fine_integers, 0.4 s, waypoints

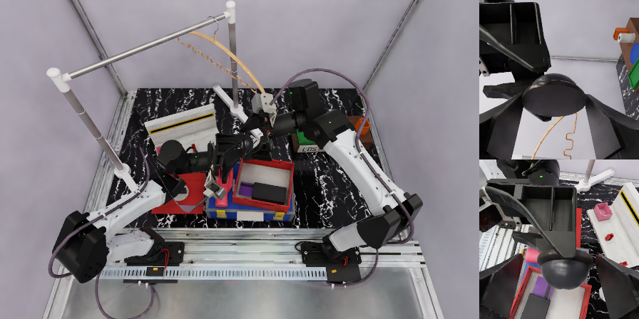R 231 -3 350, -9 95 -29, 99 11 4, 85. L 232 8 328, 7 -99 10, 4 -10 -99, 68. Camera -171 12 947, 50 0 -86, 0 -100 0
23098,-319,34974,-13112,-15080,-10291,8467,23214,849,32750,-422,20556,-22783,6820

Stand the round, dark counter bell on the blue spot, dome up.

23737,-357,34029,-13552,-14990,-10395,8552,23213,850,32754,-420,20554,-22783,5454
